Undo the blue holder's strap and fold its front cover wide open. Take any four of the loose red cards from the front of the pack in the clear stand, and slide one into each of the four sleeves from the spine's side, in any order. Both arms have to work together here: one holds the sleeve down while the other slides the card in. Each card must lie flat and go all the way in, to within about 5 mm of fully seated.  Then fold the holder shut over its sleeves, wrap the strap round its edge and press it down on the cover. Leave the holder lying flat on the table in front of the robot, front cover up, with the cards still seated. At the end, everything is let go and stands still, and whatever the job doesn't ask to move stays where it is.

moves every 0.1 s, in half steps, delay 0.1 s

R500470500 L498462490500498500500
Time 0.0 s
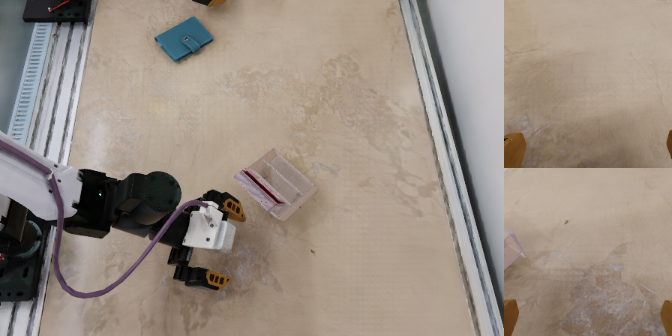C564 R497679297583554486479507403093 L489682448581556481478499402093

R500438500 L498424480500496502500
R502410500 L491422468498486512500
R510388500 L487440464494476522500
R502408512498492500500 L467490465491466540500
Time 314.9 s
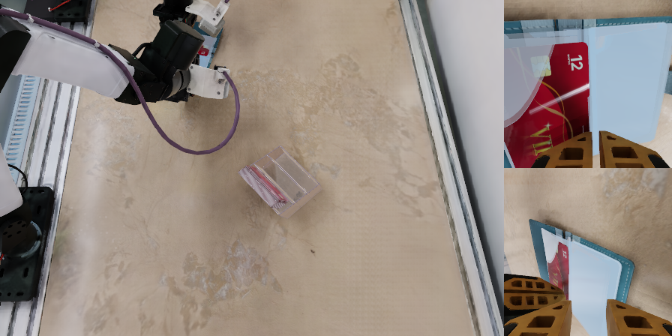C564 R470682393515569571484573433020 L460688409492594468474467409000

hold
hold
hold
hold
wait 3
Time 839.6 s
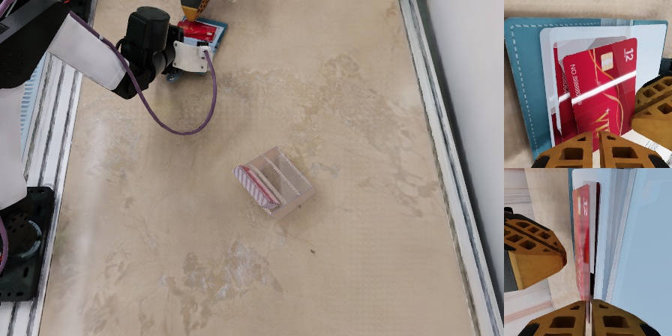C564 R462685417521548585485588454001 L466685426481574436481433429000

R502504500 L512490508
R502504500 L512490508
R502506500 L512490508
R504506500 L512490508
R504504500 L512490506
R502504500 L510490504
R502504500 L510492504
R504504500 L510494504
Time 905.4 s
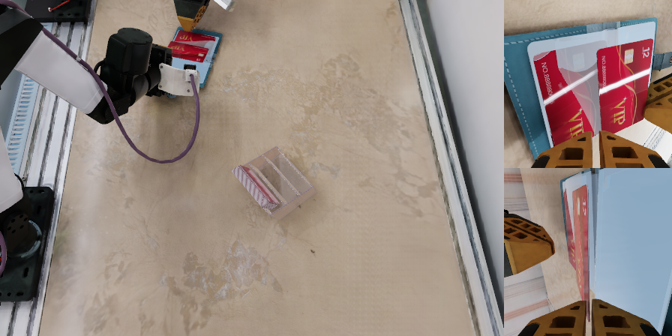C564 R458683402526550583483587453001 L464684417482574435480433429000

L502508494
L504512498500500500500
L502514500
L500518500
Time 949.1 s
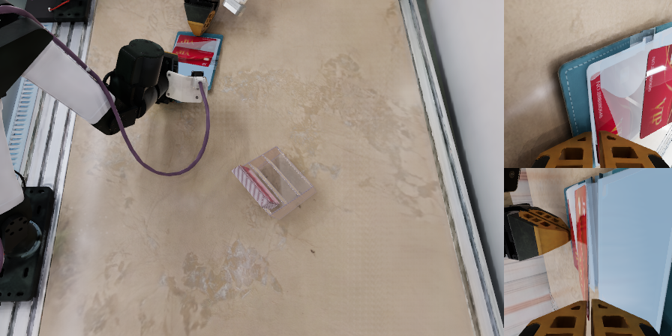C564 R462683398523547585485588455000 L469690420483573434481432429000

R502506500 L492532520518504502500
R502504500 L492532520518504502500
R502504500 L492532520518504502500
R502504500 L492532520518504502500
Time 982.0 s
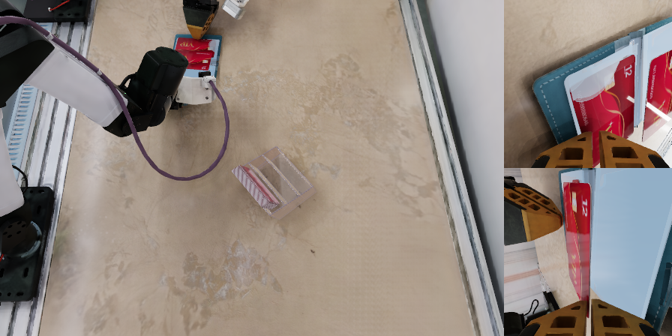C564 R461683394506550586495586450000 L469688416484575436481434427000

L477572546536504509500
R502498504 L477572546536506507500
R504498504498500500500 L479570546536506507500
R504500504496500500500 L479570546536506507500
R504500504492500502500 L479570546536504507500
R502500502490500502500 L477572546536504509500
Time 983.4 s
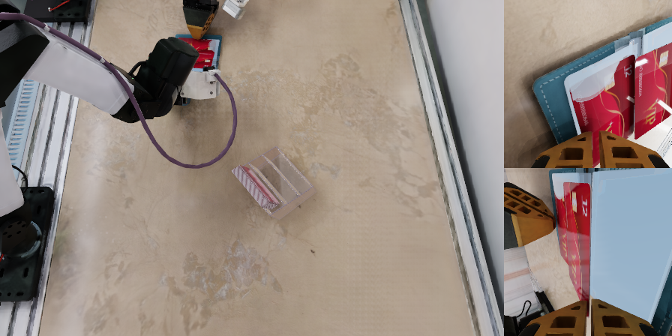C564 R462684395502558582494582442000 L469688416484575436481434427000

R498496492486504498500 L477572546536504509500
R498498494488504498500 L477572546536504507500
R498498494490504498500 L479570546536506507500
R498498494492504498500 L479570546536506507500
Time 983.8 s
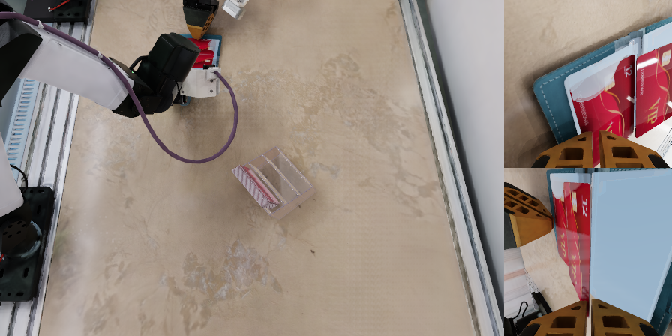C564 R462683395501560580495580440000 L469688416484575436481434427000

R498498494492506498500 L479570546536504507500
R498498496492506498500 L477572546536504509500
R498498494492506498500 L477572546536506507500
R498498494492506500500 L479570546536504507500
R498498494494506500500 L479570546536506507500
R498498494494506500500 L479570546536506507500
R498498496494506500500 L479572546536504507500
R498498494494506498500 L477572546536504509500
R498498494494506498500 L479570546536506507500
R498498494494506500500 L479570546536506507500
R498498494494506500500 L477572546536506507500
R498498494494506500500 L477572546536504509500
R498498494494506498500 L477572546536504507500
R496498496494506498500 L479570546536506507500
R498498496494504500500 L479570546536506507500
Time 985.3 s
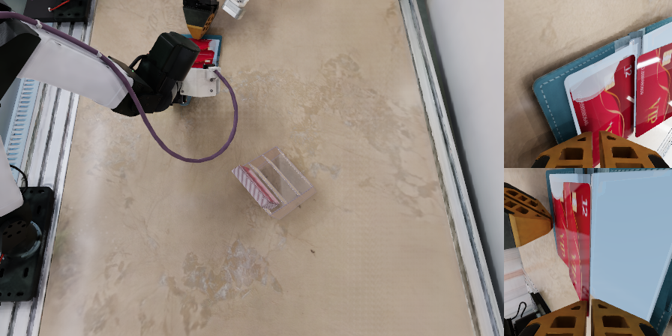C564 R462683394502561579495579439000 L469688416484575436481434427000

R498498496494504500500 L479570546536504507500
R498498496496504500500 L477572546536504509500
R498500496496504500500 L477572546536506507500
R498498496496504500500 L479570546536506507500
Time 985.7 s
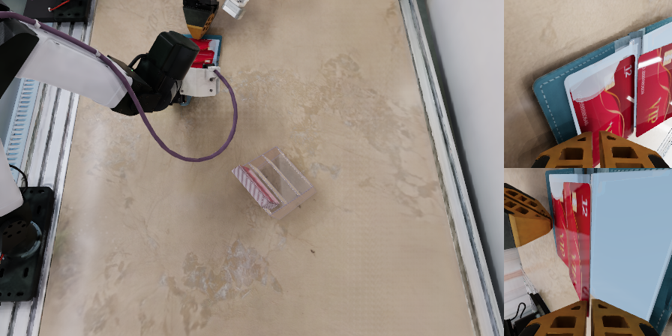C564 R462683394502562579495579439000 L469688416484575436481434427000

R498498496496504500500 L479570546536504507500
R498500496496504500500 L479570546536504507500
R496500496496504500500 L477572546536506507500
R496500496496504500500 L479570546536506507500
R496502496496506500500 L479570546536504507500
R496502496496506500500 L479572546536506507500
R494504496496506500500 L477572546536506507500
R494504496496506500500 L479570546536504507500
R494506496496506500500 L479570546536504507500
R494506496496506500500 L479570546536506507500
R494506496496506500500 L479570546536506507500
R494506496496506500500 L479570546536504507500
R494506496496506500500 L477572546536504509500
R494506496496506500500 L477572546536504507500
R494506494496506500500 L479570546536506507500
R494506494 L479570546536506507500
R496508494 L479570546536504507500
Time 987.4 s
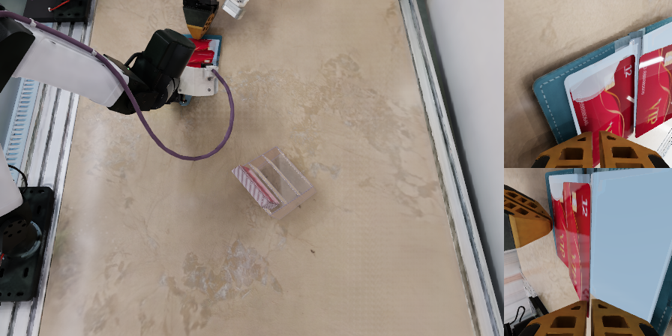C564 R462683395505562578494578438000 L469688416484575436481434427000

R496508494 L477572546536504509500
R496508494 L477572546536504507500
R496508494 L479570546536504507500
R496508494 L479570546536506507500
R496506494 L479570546536504507500
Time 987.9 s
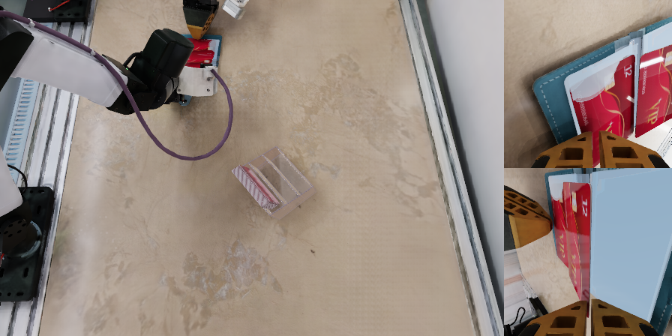C564 R462683395505562578494578438000 L469688416484575436481434427000

R496508494 L479570546536504507500
R496506496 L479570546536504507500
R496506496 L479570546536506507500
R496506496 L479570546536506507500
R496506496 L479570546536504507500
R498506496 L477572546536504509500
R498506496 L477572546536506507500
R496506496 L479570546536506507500
R498506496 L479570546536504507500
R498506496 L479572546536504507500
R498506496 L477572546536504507500
R498506496 L479570546536506507500
R498506496 L479570546536506507500
R498506496 L479570546536504507500
R498506496498498502500 L477572546536504509500
R498508496 L477572546536504507500
R498508496 L479570546536506507500
R496508498 L479570546536506507500
R496510498 L479570546536504507500
R498510498500496500500 L477572546536504509500
R498510498 L477572546536504507500
R498510498 L479570546536506507500
R498510498 L479570546536506507500
R498510498 L479570546536504507500
R498510498 L477572546536504509500
R496510498 L477572546536506507500
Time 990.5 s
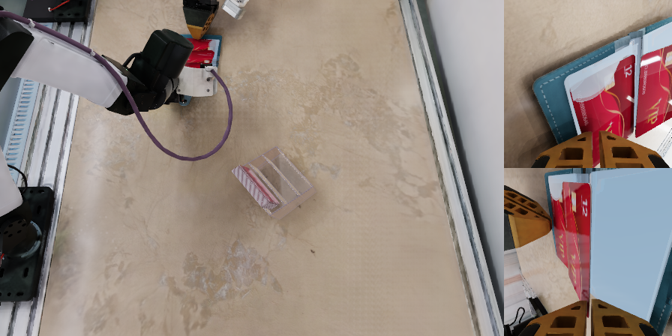C564 R462683394505562578494578438000 L469688416484575436481434427000

R496510498 L479570546536504507500
R496510500 L479570546536504507500
R496510500 L479570546536504507500
R498510500 L479570546536506507500
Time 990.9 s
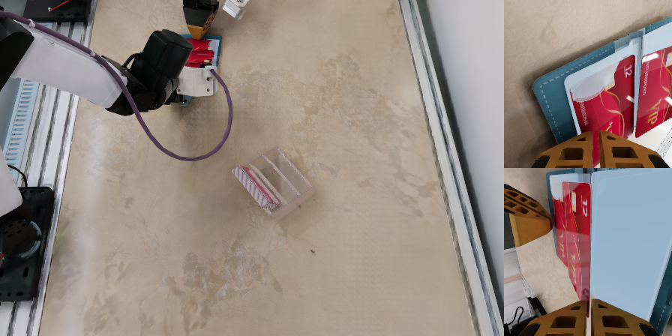C564 R462683394506562578496578438000 L469688416484575436481434427000

R498510498 L479570546536506507500
R498510498 L479570546536504507500
R496510500 L477572546536504509500
R496510500 L477572546536504507500
R496510500 L479570546536506507500
R498510500 L479570546536506507500
R498510500 L479570546536504507500
R498508500 L477572546536504509500
R496508498 L477572546536504507500
R496508498 L479570546536504507500
R496508498 L479570546536506507500
R496508500 L479570546536506507500
R496508500 L479570546536504507500
R496508498 L477572546536504509500
R498508498 L477572546536504509500
R498508498 L479570546536506507500
R496508498 L477570546536506507500
R496508498 L477570546536504507500
R496508496 L477572546536504507500
R496508496 L479570546536504507500
R494508494 L479570546536506507500
R494508494 L479570546536506507500
R494508494 L479572546536504507500
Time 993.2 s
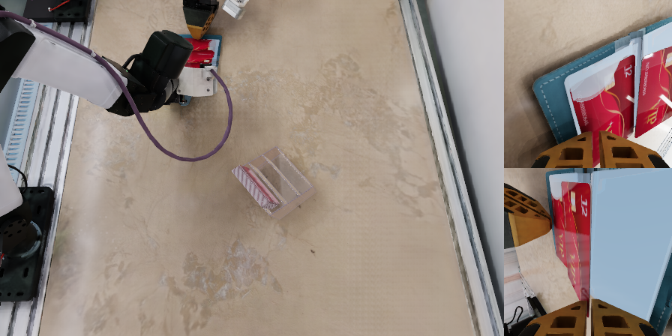C564 R462683394506562578496579438000 L469688416484575436481434427000

R494508492 L477572546536504509500
R494506492 L477572546536504507500
R494508492 L479570546536506507500
R494506492498498506500 L479570546536504507500
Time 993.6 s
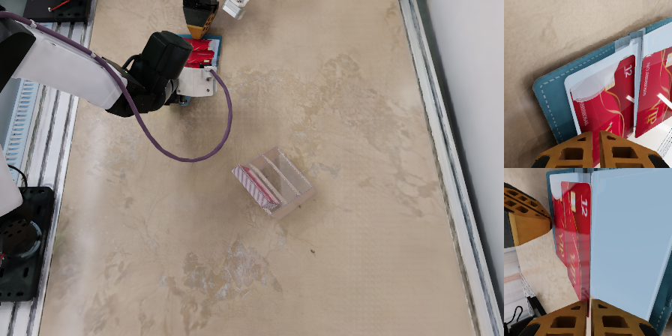C564 R462683394506562579497579439000 L469688416484575436481434427000

R494506494498498506500 L479570546536504507500
R494506494496500506500 L479572546536504507500
R494506494496500506500 L479570546536506507500
R494506494496500506500 L479570546536506507500
R496506494 L479570546536504507500
R496506494 L477572546536504509500
R496506494 L477572546536504507500
R496506494 L479570546536506507500
R496506494 L479570546536506507500
R496506494 L479570546536504507500
R496504496 L477572546536504509500
R496504496 L477572546536504507500
R498500496498500502500 L479570546536506507500
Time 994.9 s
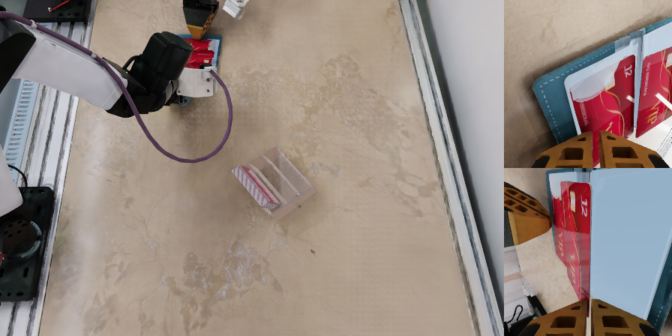C564 R462683394505562579496579439000 L469688416484575436481434427000

R498496496 L479570546536506507500
R500490498500500500500 L479570546536504507500
R500486498 L477572546536504509500
R502482500 L477572546536504507500
R502482502 L479570546536506507500
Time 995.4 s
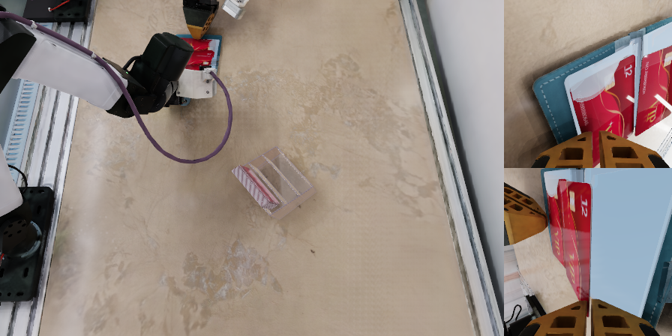C564 R461684394505562578496578438000 L469688416484575436481434427000

R502482502 L479570546536504507500
R502482502 L479570546536504507500
R502482500 L479570546536504507500
R502482500 L479570546536504507500
R502482502 L479570546536506507500
R502482502 L479570546536506507500
R502482500 L479570546536504507500
R502482500500500500500 L477572546536504509500
R502482498498498502500 L477572546536504509500
R502482498 L479570546536506507500
R502482498496498504500 L479570546536506507500
R502482498 L477570546536504507500
R502480500496498502500 L477572546536504509500
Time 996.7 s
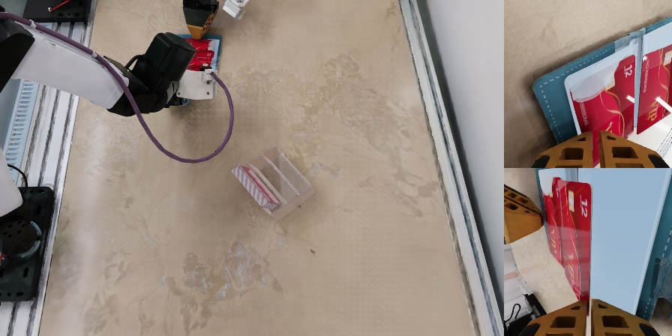C564 R461684393502564577494577436000 L469688416484575436480434427000

R502480500496498502500 L479572546536504507500
R506474504 L479570546536506507500
R516464514506500492500 L479570546536504507500
R516464514508500492500 L479570546536504507500
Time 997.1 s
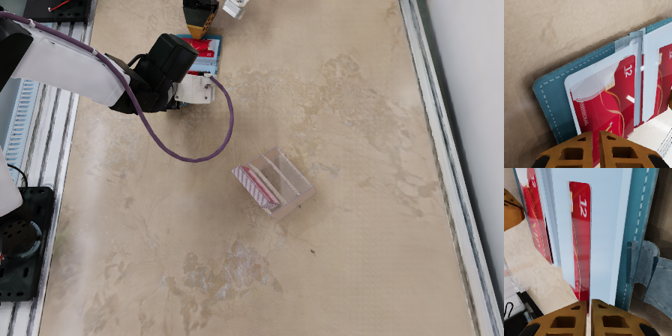C564 R459686391499568573491573432000 L469688416484575436480434427000

R518464516508500492500 L477572546536504507500
R516464516508502492500 L479570546536504507500
R516464516508502492500 L479570546536506507500
R518464516510502492500 L479570546536506507500
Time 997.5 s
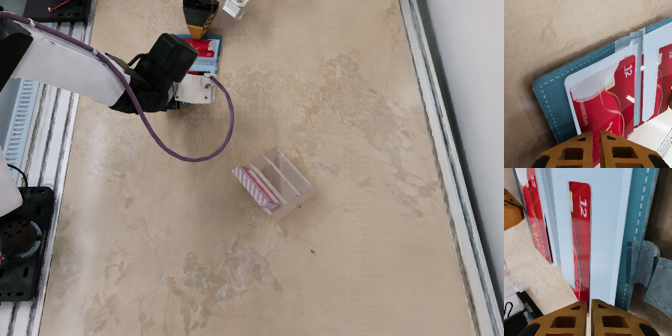C564 R459686391498569573491572432000 L469688416484575436480434427000

R518464516510502492500 L479570546536504507500
R516464516510502492500 L477572546536504509500
R516464514508502492500 L477572546536504509500
R516464514508502492500 L479570546536506507500
R516464514508502492500 L479570546536506507500
R518464516510502492500 L477570546536506507500
R518464516510502492500 L477572546536504509500
R518464516510502492500 L477572546536504509500
R516464514508502492500 L477572546536504509500
R516464514508502492500 L477572546536504509500
R516466514508502492500 L479570546536504507500
R516466514508502492500 L479570546536506507500
R516466514508502492500 L479570546536506507500
R516466516508502492500 L479570546536504507500
R516468514508502492500 L477572546536504509500
R516466514508502492500 L477572546536504509500
R516466514508502492500 L479570546536504507500
R516466514508502492500 L477570546536504507500
R516466512508502492500 L479570546536504507500
R514464508508502492500 L479570546536504507500
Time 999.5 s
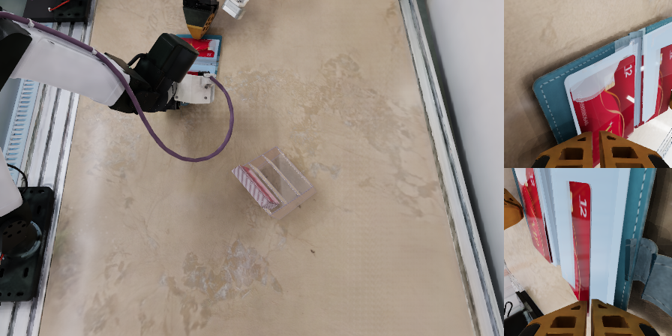C564 R459686390498569573491572431000 L469688416484575436480434427000

R514466504508502492500 L479570546536506507500
R516466502510502492500 L479570546536506507500
R516468506510500490500 L479570546536504507500
R512470508510500490500 L477572546536504509500
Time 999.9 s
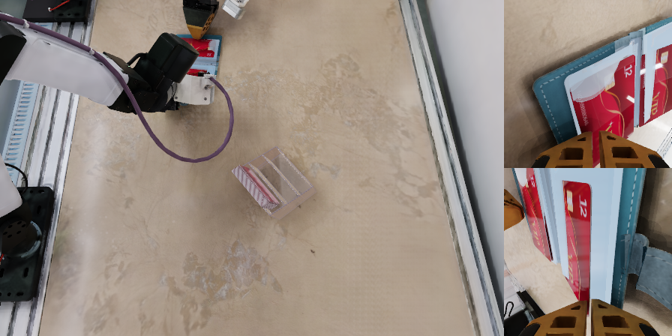C564 R459685389498569572490572431000 L469688416484575436480434427000

R508472510510498490500 L477572546536504507500
R508472512510498490500 L479570546536506507500
R508472512510498490500 L479570546536504507500
R508474512510498490500 L479570546536504507500
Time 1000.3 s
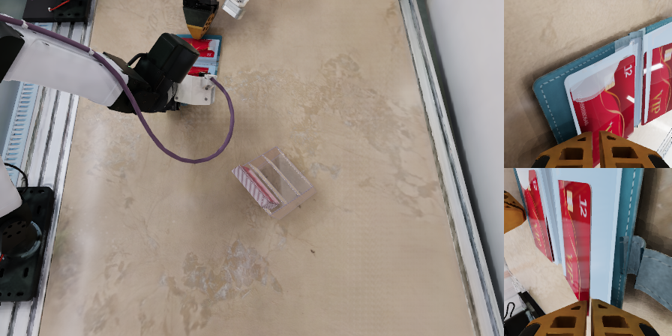C564 R460685389499569572490572431000 L469688416484575436480434427000

R508474512510498490500 L477572546536504507500
R508474512510498490500 L479570546536504507500
R508474512510498490500 L479570546536504507500
R508474512510498490500 L479570546536504507500
R508476512510498492500 L477570546536504509500
R508482510508498492500 L479570546536504507500
R506488510506498494500 L479570546536506507500
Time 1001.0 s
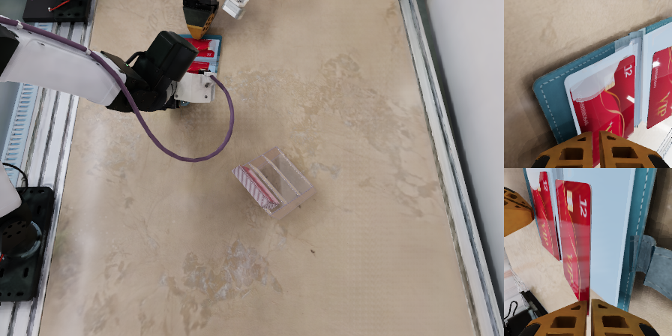C564 R460683389500568573491573432000 L469688416484575436480434427000

R506490508506498496500 L479570546536504507500
R506490508506498496500 L479570546536504507500
R504490508506498496500 L479570546536504507500
R506490508506498496500 L479570546536504507500
R506490508506498496500 L479570546536504507500
R504490508506498496500 L479570546536504507500
R504490508506500496500 L479570546536504507500
R506490508506500496500 L479570546536506507500
R506490508506500496500 L479570546536504507500
R506490508506500496500 L479570546536504507500
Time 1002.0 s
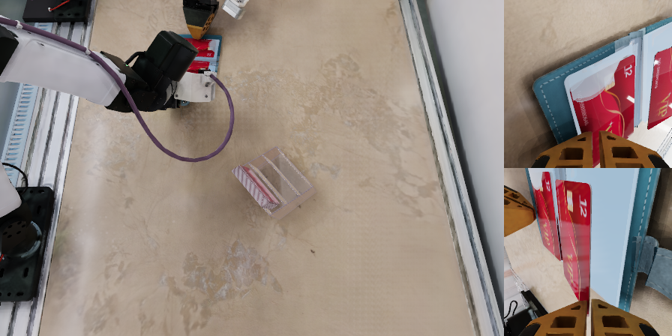C564 R460683389500568573492573432000 L469688416484575436480434427000

R506490508506500496500 L477572546536504507500
R506490508506500496500 L479570546536504507500
R504490508506500498500 L479570546536506507500
R504490508 L479570546536504507500
R504490508 L479570546536504507500
R504490508 L479570546536504507500
R504490508 L479570546536506507500
R504490508 L479570546536504507500
R504492506 L479570546536504507500
R502494506 L477570546536504507500
R502496504 L479570546536506507500
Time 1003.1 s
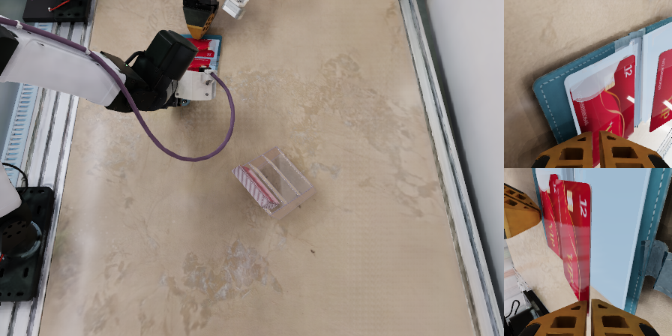C564 R461682390501567575493574434000 L469688416484575436480434427000

L479572546536504507500
L479570546536504507500
L479570546536506507500
R502502502496500500500 L479570546536504507500
R504506504492498500500 L479570546536504507500
R504508506488498500500 L477572546536504509500
R506508508486498500500 L479570546536504507500
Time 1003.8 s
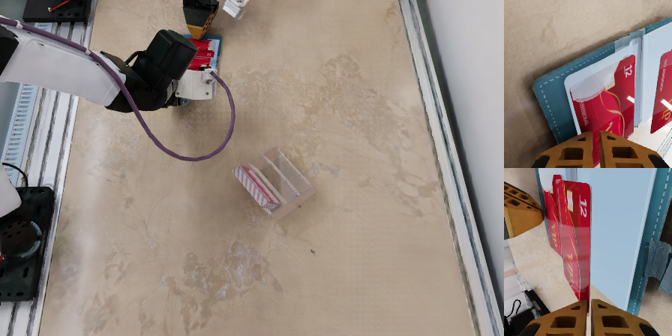C564 R461682390501566575493575434000 L469688416484575436480434427000

R510510508486498500500 L479570546536504507500
R506516506484498500500 L479570546536504507500
R504522504480498500500 L479570546536506507500
R502528504478498500500 L479570546536504507500
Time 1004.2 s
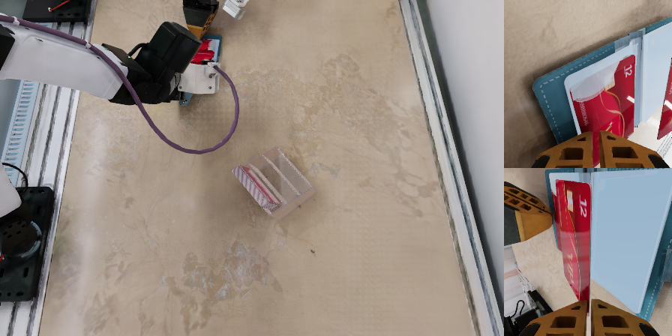C564 R462679392500567574494574433000 L469688416484575436480434427000

R502530502480498500500 L479570546536504507500
R500534498482498500500 L479570546536504507500
R500532496484500502500 L479570546536504507500
R500528498488500502500 L479572546536506509500
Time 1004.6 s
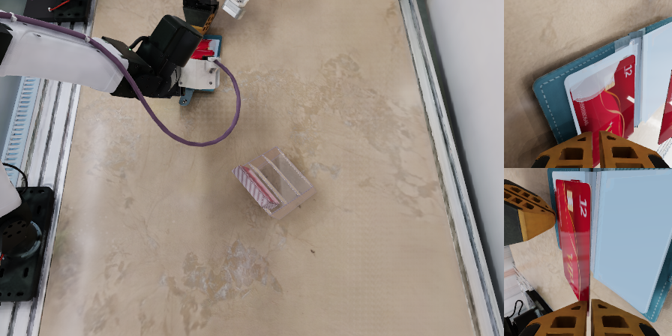C564 R462679393499568573494573432000 L469688416484575436480434427000

R502526500488500502500 L479570546536504507500
R502526500488500500500 L477572546536504509500
R502526500488500500500 L475572546536504509500
R504526500488500500500 L479570546536504507500
R504526500488500500500 L479570546536504507500
R504526500488500500500 L479570546536504507500
R504526500488500500500 L479570546536504507500
R504526500488500500500 L479570546536504507500
R500524498490500500500 L479570546536506507500
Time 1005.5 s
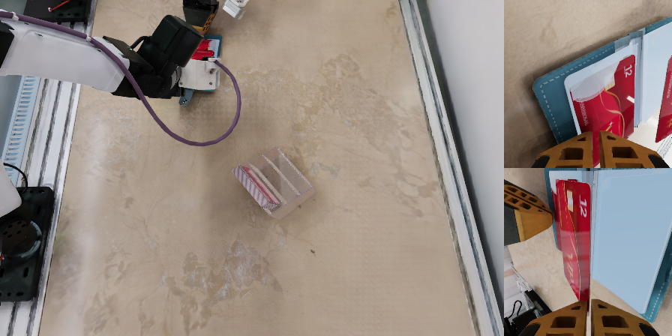C564 R462679393499569572494572431000 L469688416484575436480434427000

R498518498492500500500 L479570546536506507500
R498508498 L479570546536504507500
R500506498 L477572546536504509500
R500504500 L477572546536504509500
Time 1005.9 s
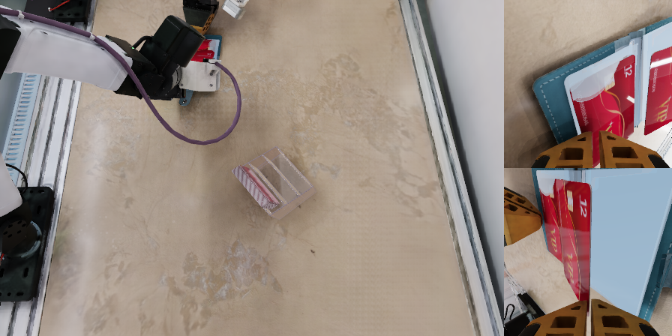C564 R462681392499571570494570429000 L469688416484575436480434427000

L479570546536504507500
L479570546536506507500
L479570546536504507500
R500508502 L479570546536504507500
R498512502 L477572546536504509500
R498510502500500502500 L479572546536504509500
R498506502 L479570546536504507500
R498504504 L477572546536504509500
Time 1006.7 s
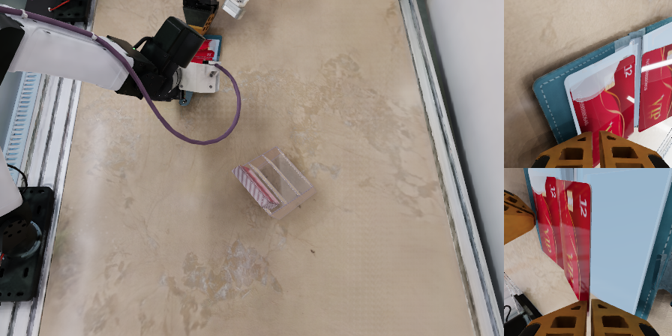C564 R462683392498572569494569428000 L469688416484575436480434427000

R498504504 L477572546536504509500
R498504504 L479570546536506507500
L479570546536504507500
R504500500 L477572546536504509500
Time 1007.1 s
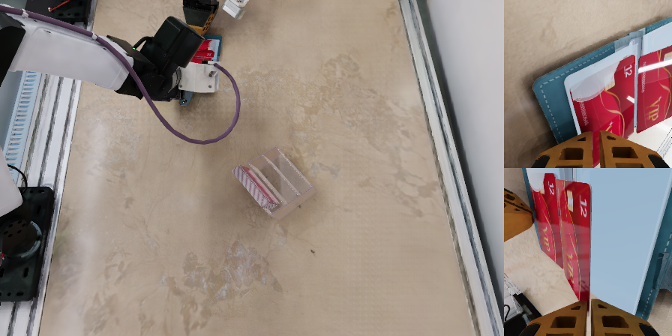C564 R461683393498573569494569428000 L469688416484575436480434427000

R506496500504502498500 L477572546536504509500
R506496500 L479570546536506507500
R506496500 L479570546536504507500
R506496500 L477570546536504509500
R506498500 L477572546536504509500
R506498500 L479570546536504507500
R506498500 L479570546536506507500
R506498500 L479570546536504507500
R506498500 L479570546536504509500
R506498500 L479572546536504509500
R504498500 L477572546536504509500
R504498500 L475572546536504509500
L477572546536504509500
L479570546536506507500
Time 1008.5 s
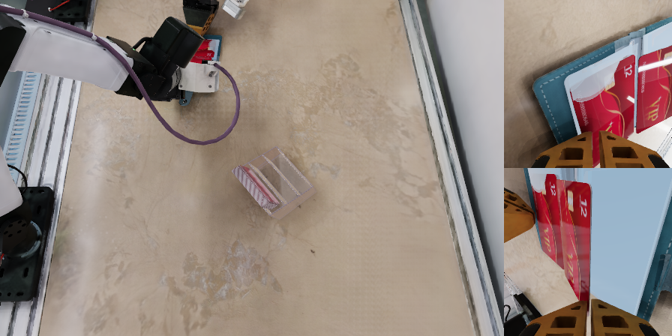C564 R461683393498572569494569428000 L469688416484575436480434427000

L477570546536504507500
L477572546536504509500
L479570546536504507500
L479570546536506507500
R502498502502498498500 L479570546536506507500
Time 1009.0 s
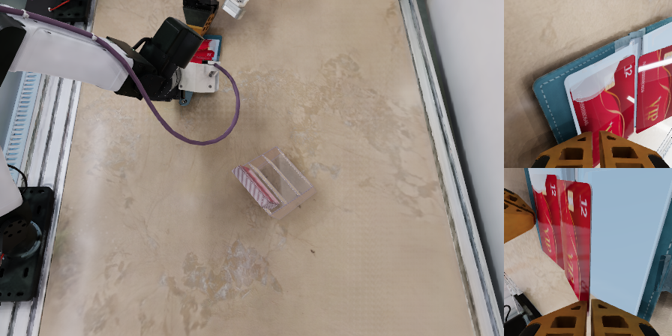C564 R461683393499572569494569428000 L469688416484575436480434427000

R504500502 L479570546536504507500
R504502502 L477572546536504509500
R506502502 L477572546536504509500
R504502502 L479570546536504507500
R504502502 L477570546536504509500
R502502498 L479570546536504507500
